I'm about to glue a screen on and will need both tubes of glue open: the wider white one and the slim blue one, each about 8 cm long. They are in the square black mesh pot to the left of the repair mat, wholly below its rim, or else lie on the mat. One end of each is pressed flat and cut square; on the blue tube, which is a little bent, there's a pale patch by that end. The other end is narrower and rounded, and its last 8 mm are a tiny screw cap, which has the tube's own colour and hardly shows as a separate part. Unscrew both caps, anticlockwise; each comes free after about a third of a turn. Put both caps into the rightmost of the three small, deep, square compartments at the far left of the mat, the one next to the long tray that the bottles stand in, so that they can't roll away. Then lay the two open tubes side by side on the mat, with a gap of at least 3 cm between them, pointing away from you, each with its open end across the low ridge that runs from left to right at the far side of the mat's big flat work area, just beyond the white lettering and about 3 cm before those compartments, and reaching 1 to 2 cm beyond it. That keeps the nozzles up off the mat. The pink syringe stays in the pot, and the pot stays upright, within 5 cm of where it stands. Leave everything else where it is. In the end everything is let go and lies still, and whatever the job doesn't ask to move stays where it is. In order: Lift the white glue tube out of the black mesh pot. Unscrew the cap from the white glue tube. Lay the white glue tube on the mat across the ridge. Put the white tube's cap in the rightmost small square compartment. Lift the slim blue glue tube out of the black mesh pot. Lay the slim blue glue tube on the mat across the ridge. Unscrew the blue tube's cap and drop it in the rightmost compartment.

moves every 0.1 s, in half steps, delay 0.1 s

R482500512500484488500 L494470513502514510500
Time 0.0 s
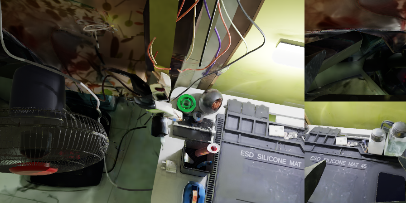C570 R607705280499558581600501501101e579647134 L396705361539581543574500433102e376649243

R464500523499468476500 L489442525504528520500
R445500533500456469500 L479406539506540531500
R436502535501450465500 L477398537507546535500e475362560
R432502536505448462460 L485394536512548538460e485370550
R432500536507446462460 L493404526512548538460
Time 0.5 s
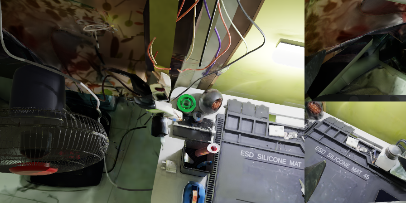C570 R597705287488559580591475533096e595644139 L393685369532587536547518414097e372629253

R433500533509448464460 L517416515511550537460
R435498531511448463464 L534418516513552534460
R436498527511448463476 L564436504514554532469
R436498525513448465488 L583448496514556530482
R435496523516450466500 L608466481513558526494
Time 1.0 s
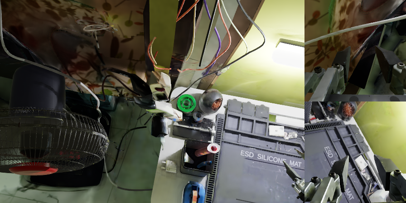C570 R580704295471559575553444564038e616638152 L400666373520592535495536407034e372611260

R438498518517450464500 L617472475515558526500
R440498514518448466500 L628488465516560521500
R439498512518448468500 L631494460518560519500
R445498511520448468500 L631500452519560515500
R444498507520448468500 L630504446519560515500
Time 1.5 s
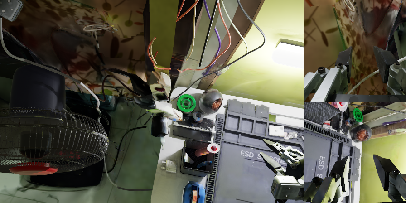C570 R564703300456558568499424565037e633629171 L430661366520590538443542429031e373608261

R448498504521448469500 L627506441519560513500
R449498502521446469500 L626510437518560511500
R455502499521446469500e536354676 L621512432520558506500
R456504496521446469500 L620512426519560504500
R456504496521446471500 L617510420517560503500e500492500
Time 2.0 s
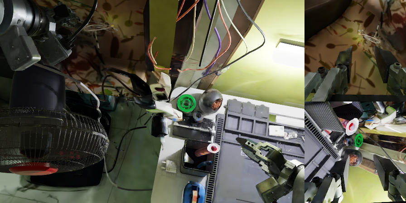C570 R549701300442560555452420536037e644605204 L462662352533585541414545476031e372609261

R459500500523446473500 L610508417517558503500e503480504
R461500499521446473500 L606502414518560500500
R461500499521446473500 L605500410516562501500
R463502499521444473500 L598496409514562499500
R465504497522444475500 L590496409514562497500e512466520
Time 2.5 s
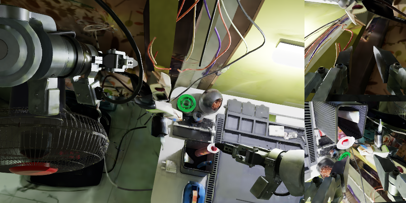C570 R538702298434566536427433489037e640590230 L490662332553579530416544532031e373604262

R469506498522444475500e467468572 L575492416509558496500e512464522
R471508498519446474500 L566492420506556499500
R475510499519446474500 L550488433504550499500
R477510496519444474500 L539490441502544500500
R481514498519444474500 L530490457500536500500
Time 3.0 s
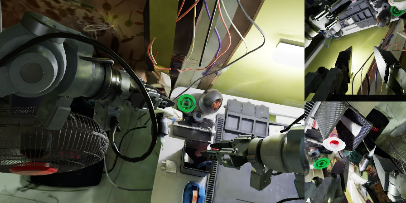C570 R530704295438576516432457441037e630581249 L508660311565576506444542572031e378593268

R484516499517444474500 L524490465498530502500e533436522
R488520500515444473500 L511494484498514502500e524442508
R491522504517444472500
R493522505515448475500
R493524503511452475500 Le510466490
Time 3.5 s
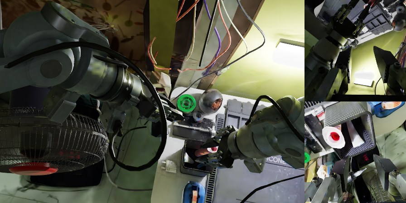C570 R528710293454589500465481408037e613573266 L512658305564577494457542579031e383583272

R493520505508462480500 Le516456487
R493518503505468485500 L495502505
R498512502502482491500
R499504504e501508504 Le509478492
Re512508498 Le509476492
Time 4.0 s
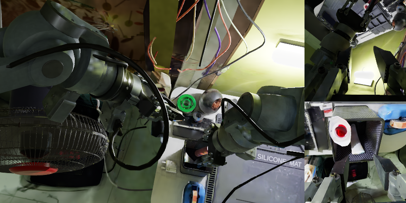C570 R527715293468594494489489401037e600570275 L512658305564577494457543579031e384579271

hold
hold
hold
hold
hold
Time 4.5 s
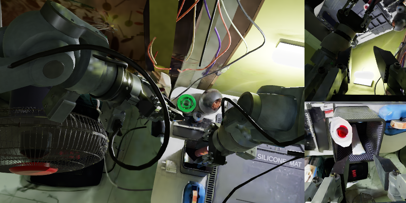C570 R527715294468594494489490401037e601571275 L512658305564577494457542579031e385577271

hold
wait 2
R492516502506502499500
R487534505512502498500
R484540491 Le517466491
R486538489e505544524 Le522452488
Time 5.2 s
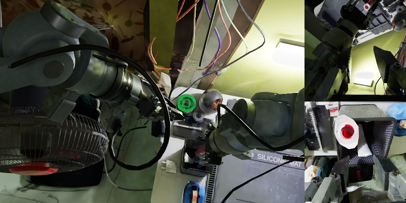C570 R525719295469595499488495401037e600574278 L513658305564576494457543579031e386576270

R485534495e510548520
R486532501
R490524502 Le526454487
R494518501 Le533440483
R496508501500500500464e515522501 L496500503
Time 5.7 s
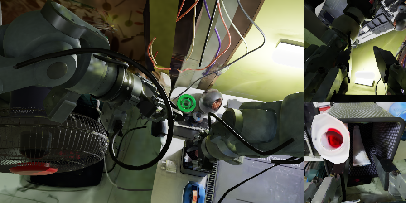C570 R523726294469595499488494401037e601583282 L513658305564576494457543579031e389569269

R498504500500500500464e520520498
R498500500500500500476 Le522466490
R498500500500500500479 Le522466490
R498500500500500500479
R498500500500500500480
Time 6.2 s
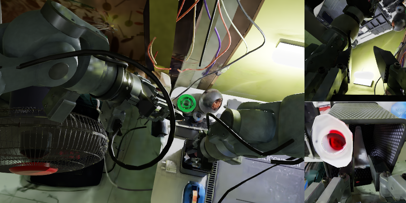C570 R522727294469595499488495401022e603585282 L512658305564577494456542579031e393563267

R502478500
R506456497
R507428497 Le523468491
R509412494 Le528464488
R509404496 L496502501
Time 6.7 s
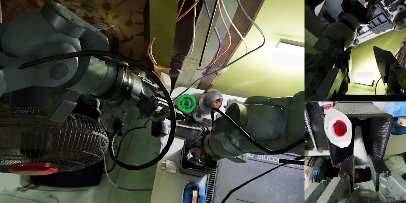C570 R524717294469595498488494401021e605579277 L513658305564576494457543579031e395560266

R509402494
R505432495490512510490 L510504498499500496500e525476501
R500460498478526521490 L518508499e530474508
R503476504469538528490 L522516496497498494500
R505474507466542533490e558534462 L527516495497498493500
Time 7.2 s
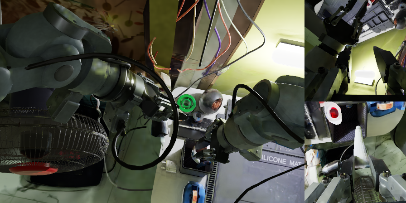C570 R524699292459591492477481404021e614571264 L515659306566575495457544579031e399557267

R513478506466544535490e559540460 L533518492493500493500
R518482507466544535490 L537518493492502491500
R525488503464542536490 L540518496490504492500
R529490504464542536490 L544520494488504492500
R536492505464544536490 L546520495488504490500
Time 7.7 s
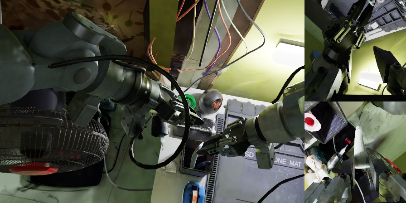C570 R526692293428568488458443430021e629582253 L524663304571569489461552576031e404559278

R539494503464544536490 L546522493488504490500
R543496502464544536490 L544522495490502490500
R545496499464542536490 L544520494490502490500
R544496497465542537490 L539518492490502490500
R546498497465542537490 L540518494490502492500
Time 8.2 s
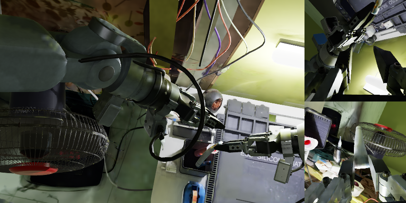C570 R535688294407537503463412470021e640595238 L534668303577561482467562571031e411564292

R550500496465542537490 L537518493490502492500
R551500498465542537490 L537516493492504491500
R552502496465542537490 L533516492492502491500
R552502494465542539490 L533514492492502491500
R552502494467540539490 L529514490492502491500
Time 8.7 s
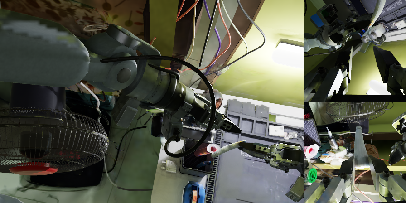C570 R548686295406509533494401508021e645606224 L543672302581554476473570566031e418570301

R551502492467540539490 L529514492495502493500
R553502492467540541490 L525514491495502493500
R551500490468540543490 L524512489495504493500
R545500491469536541490 L523512491495502495500
R541500490472534536490 L523510491495502495500
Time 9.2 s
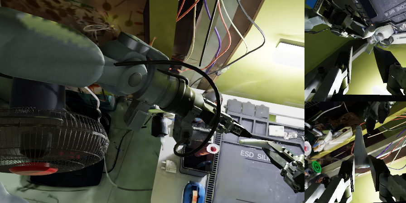C570 R563685296425490565537412530021e646612214 L549675300584548473478575562031e422576308

R533500492479526531490 L518508490495502495500
R525500491483522526490e501504494 L517508493497502494500
R511500496491512514490 L517506493
R497498494 L515506491497502496500
R496498499 L509504494e508512509
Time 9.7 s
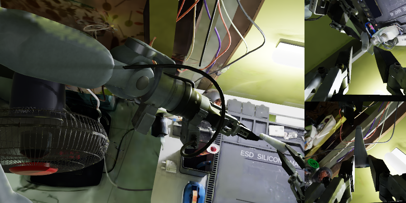C570 R571685295441487580560427532021e646614210 L553677299585544471481578560031e426579311

R496500499 L506502497
L504500497
L501502496
L501502496
L501502496
hold
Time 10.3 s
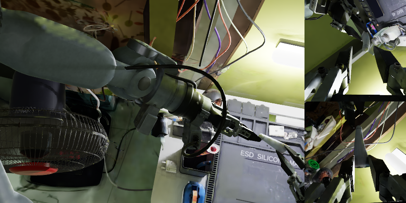C570 R570685295441487580560427532021e646614211 L554677299585543470481579559031e426581312

hold
hold
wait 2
L507502503501504504500
L511504506502506508500
L516502507
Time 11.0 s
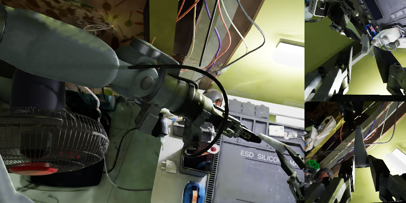C570 R570685295441487580560427532021e646614211 L554678298584544468481578559031e428580312

L514502508
L507502503498500500469
L504502499498500500469
L502500498498500500481
L502500498500500500491
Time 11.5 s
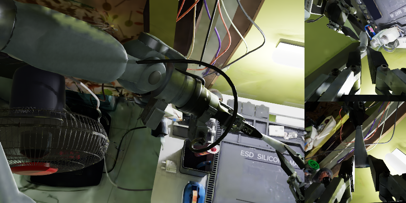C570 R570685295441487580560427532021e646614211 L556678300583546468481578560010e431580313

L502500498460478514491
L500500498422456529491
R502500500500500500485 L497500494411452534491
L496500491410454532491
L499498494410452532491e500500500
